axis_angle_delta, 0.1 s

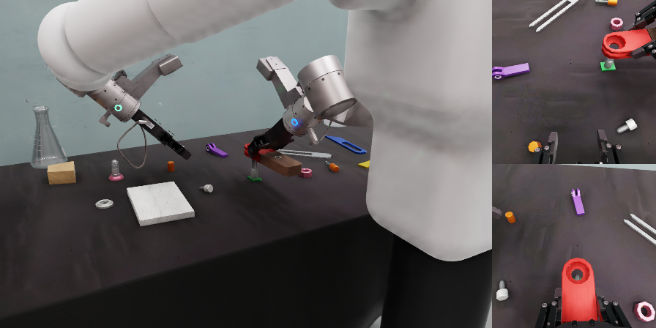R 452 11 78, 77 6 -64, 7 -100 -1, 42. L 554 158 70, 0 -71 -71, -100 1 0, 54. Camera -321 454 366, 83 -44 -34, -46 -89 0

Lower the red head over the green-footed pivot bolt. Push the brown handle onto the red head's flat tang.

right position: -0.1 -0.2 -0.9; rotation: -0.93 0.28 0.24 0.4; gripper: 0.0
left position: 0.0 0.0 0.0; rotation: -0.06 0.77 -0.63 0.1; gripper: 5.5
